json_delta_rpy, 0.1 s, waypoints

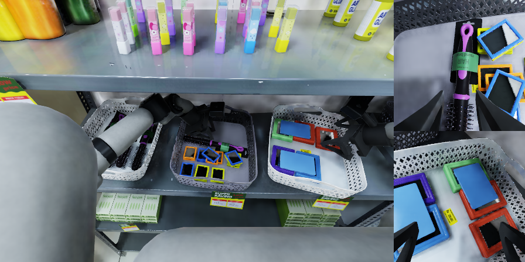R 457 -338 129, 64 38 -67, 68 -69 26, 86. L 523 13 64, -1 -62 -78, -97 18 -14, 34. Base. Camera 64 62 547, 70 0 -72, 0 -100 0

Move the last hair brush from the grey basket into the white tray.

{"right": {"position": {"x": 0.7, "y": -0.1, "z": 0.1}, "rotation": {"roll": 0.3, "pitch": -0.1, "yaw": 0.4}, "grip": 0.97}, "left": {"position": {"x": -5.0, "y": -11.1, "z": -0.4}, "rotation": {"roll": 0.2, "pitch": -0.6, "yaw": -4.0}}}
